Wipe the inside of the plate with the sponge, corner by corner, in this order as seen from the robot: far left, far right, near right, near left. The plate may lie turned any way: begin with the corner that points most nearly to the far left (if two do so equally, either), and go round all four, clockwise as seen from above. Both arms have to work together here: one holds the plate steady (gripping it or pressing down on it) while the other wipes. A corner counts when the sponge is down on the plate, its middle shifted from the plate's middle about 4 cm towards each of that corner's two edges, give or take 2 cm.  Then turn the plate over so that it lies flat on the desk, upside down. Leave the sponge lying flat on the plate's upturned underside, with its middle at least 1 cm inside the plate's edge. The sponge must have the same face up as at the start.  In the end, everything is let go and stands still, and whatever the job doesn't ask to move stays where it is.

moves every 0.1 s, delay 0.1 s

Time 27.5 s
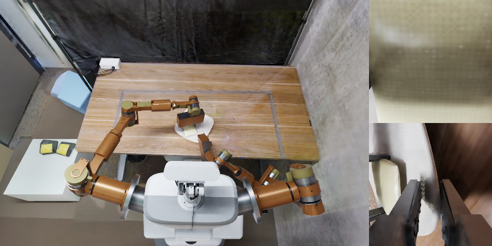C561 R525808387476564573519577439010e614805318 L510809409492599493595509529071e434729393

L489499505498499503500
L490499504
L491499503499500501500
L494495502
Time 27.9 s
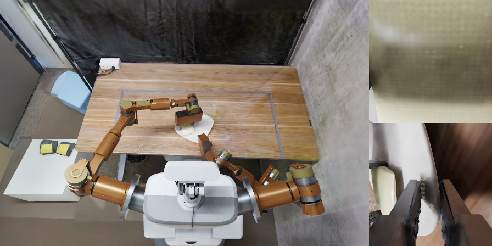C561 R525808387476564573519577439010e614805318 L506808410490599491595512530071e433728394

L497490500
L495484500501500500500
L492479500503500499500
L483475501504500499500
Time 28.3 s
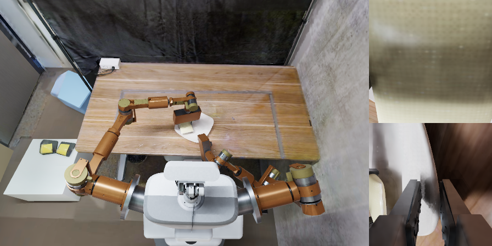C561 R525808387476564573519577439010e614805318 L503803410490599492595512530071e428725396

L474473502503500499500
L465471503503500499500
L460469503504500498500
L458469503504500498500
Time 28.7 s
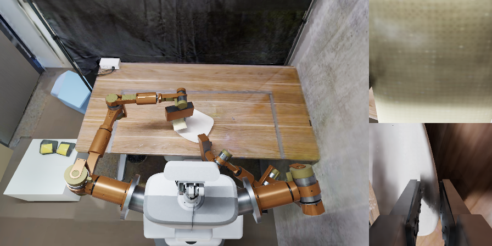C561 R525808387476564573519577439010e614805318 L490790411492600497595508531071e413719399

L457469503503500499500
L458468503503500499500
L458468503504500499500e457492496
L458469503504499499500e458494494
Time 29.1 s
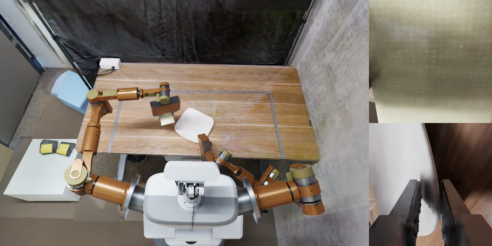C561 R525808387476564573519577439010e614805318 L472776413494600503595505530071e394713399

L459469502503499498500
L465474502503500498500
L471478502504500499500
L484488501
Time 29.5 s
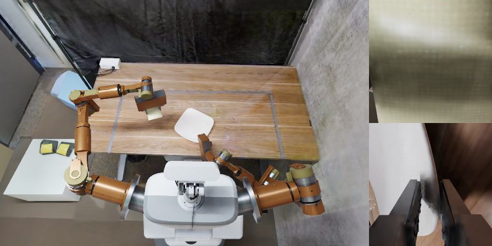C561 R525808387476564573519577439010e614805318 L456765415496600508595501532071e380710397

L495498500
hold
L499501500
L500500500
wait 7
R501482502507500502490
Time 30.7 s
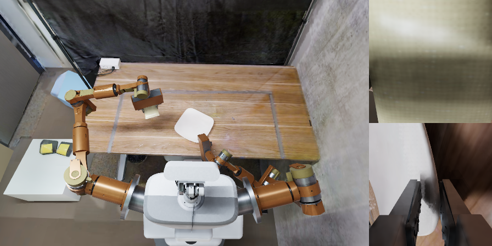C561 R525808387476564573519577439010e614805318 L455764415496600508595501532071e377709396

R501464504514500505491
R501461505516501506494
R501464505516500505500
R501465505516500505500
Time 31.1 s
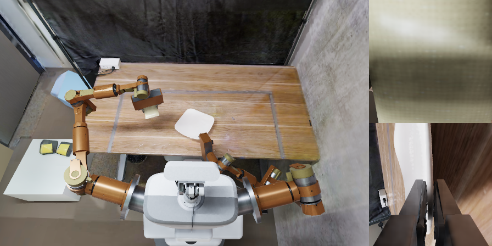C561 R526794388473545585514589457003e617805319 L455764415496600508595501532071e377709396

R501466505516500506500
R501469505516500506500
R501471505517500505498e512501494
R501473504517500505498e512501492
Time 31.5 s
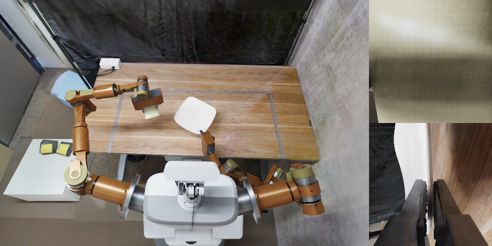C561 R526779391471520594505598481003e622804319 L455764415496600508595501532071e377709396

R502476504516500505498
R501487502514498486498
R500497501513498468498
R499498500515497459498e502495519
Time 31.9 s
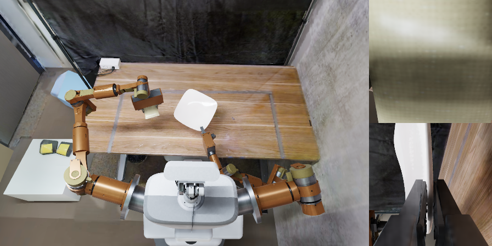C561 R527775392471506595527596502003e626803322 L455764415496600508595501532071e377709396

R499498500517497452498e502494520
R499499500517497451498
R499497500517496451498
R500497501518497451498
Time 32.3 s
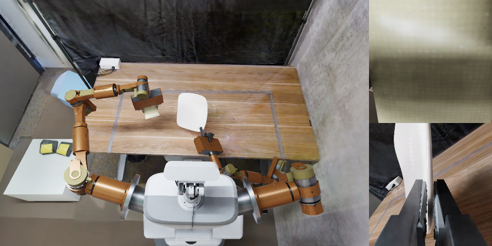C561 R527774392470507595585547523003e627800331 L455764415496600508595501532071e377709396

R499498501518497451498e500495511
R499498500517497451498e500498504
R500499500517497451498
R499498500518496451498
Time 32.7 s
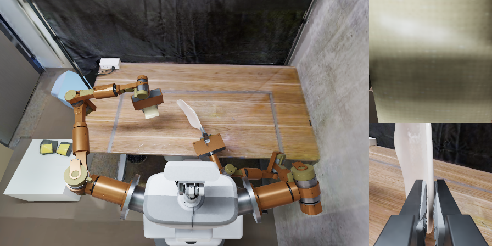C561 R527774392470506595589466530003e627797339 L455764415496600508595501532071e377709396

R499498500518497451498e499495510
R499498500515498459498e499502497
R500499500511498467498
R499504500509498475498
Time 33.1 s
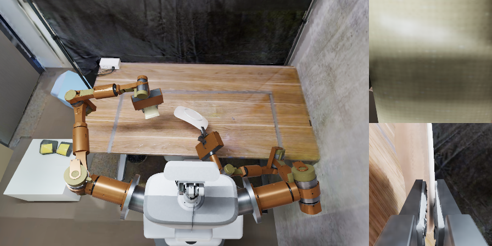C561 R527775392470506595546413520003e627795343 L455764415496600508595501532071e377709396

R499510501507499482498e505506487
R500512501506499483498e507511477
R500514500505499484498
R499513501505499486498
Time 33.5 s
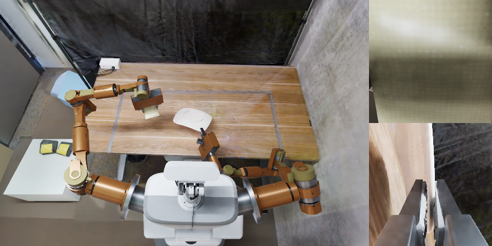C561 R527779392470506595520403512003e629796340 L455764415496600508595501532071e377709396

R499512501505499486498e505508483
R500512501504499488498e506512474
R501514500503500491498
R500512501503500494498
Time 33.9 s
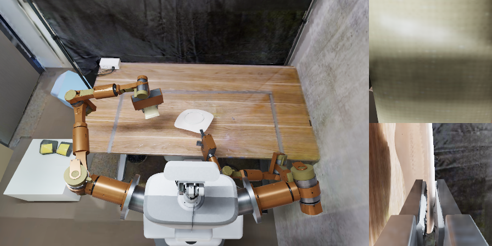C561 R527786393470506595501400507003e631799334 L455764415496600508595501532071e377709396

R499512500501499497498e504509476
R499508500500500499532e503512468
R500506499500500500532
R499507500496500499540
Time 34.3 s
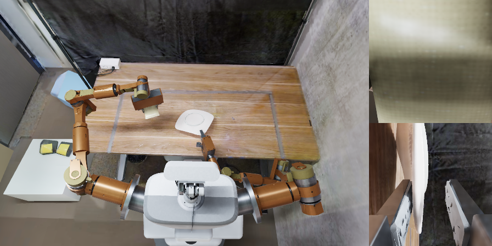C561 R526789393470506595499400505034e631801326 L455764415496600508595501532071e377709396

R500511500491500497540e495506481
R501512499489500496531e495507479
R501513498489500497513
R499511499489500497500
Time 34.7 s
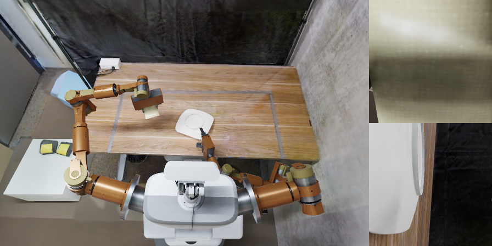C561 R527795393471522593493402521084e629803322 L455764415496600508595501532071e377709396

R499510499489500497500
R499509499490500497500
R500508499490500497500
R500507499490499497500
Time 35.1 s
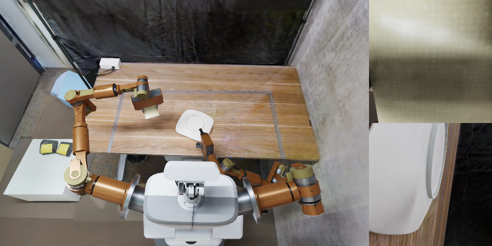C561 R527799393473538588489407536084e625803323 L455764415496600508595501532071e377709396

R499506499491499497500e490501498
R501503495492500497500e488502494
R502502490492500498500
R502501489493500498500
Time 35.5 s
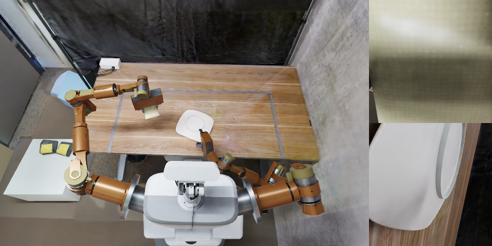C561 R528801391474550583485413548084e621803323 L455764415496600508595501532071e377709396

R503501489493500498500
R503499489495500499500
R503497489
R503493490
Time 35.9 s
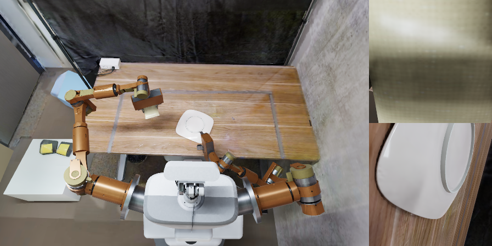C561 R529801386475556579483417554084e619804322 L455764415496600508595501532071e377709396

R503490491
R502483491502500501500
R502476491505500502500
R502473494508500503500
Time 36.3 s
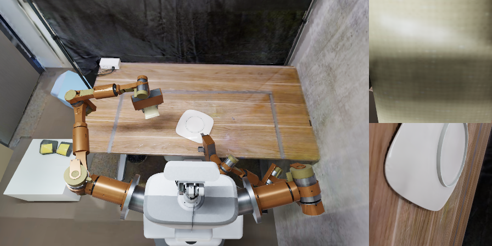C561 R530794382475554580484416551084e614804310 L455764415496600508595501532071e377709396

R501473497509500503500
R503491494502501502500
R503502496
Re503501504
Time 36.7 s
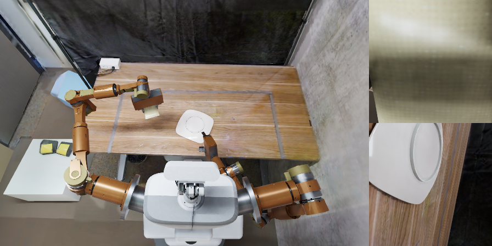C561 R531787380473547584486412545084e601805276 L455764415496600508595501532071e377709396

Re505502509
Re505502508
Re504502507
Re504502507
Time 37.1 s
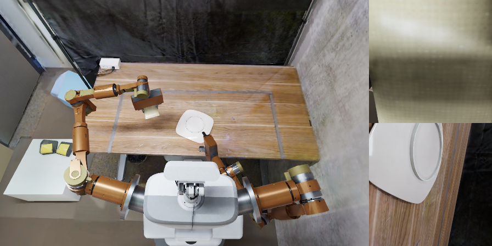C561 R531787380473547584486412545084e601805276 L455764415496600508595501532071e380710396

L507504503500501500500e506503502
L527513509499505499500e524509507
L552525513499509498500e545518510
L571536512499513499500e564525510
L583544508499516500500e577529506
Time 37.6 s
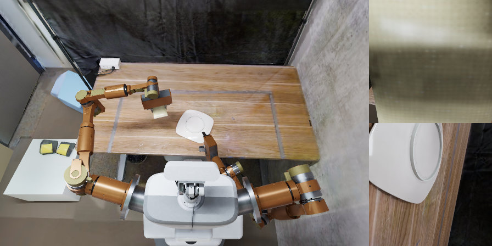C561 R531787380473547584486412545084e601805276 L475774420499600508598499519071e395716398

L587549501499516500500e581531498
L583549494500516500500e578530491
L572543489501515501500e568527485
L555533487501512501500e554521485
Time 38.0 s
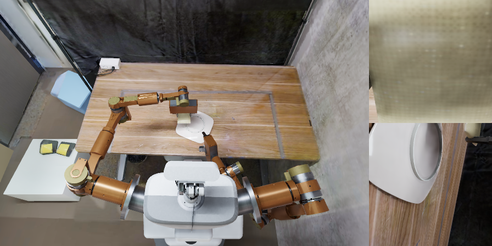C561 R531787380473547584486412545084e601805276 L510794418500600508600500495071e424727396

L533520490501507500500e531512489
L513508494e511504496
L501502499
L500500500
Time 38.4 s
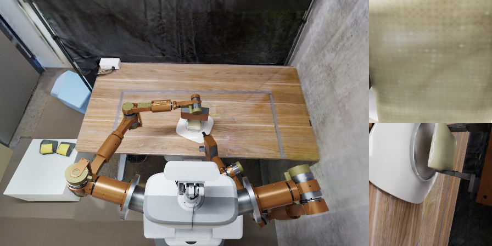C561 R531787380473547584486412545084e601805276 L519799415501600509599500489071e436731392

hold
hold
L500503500
L500506500
L500507500
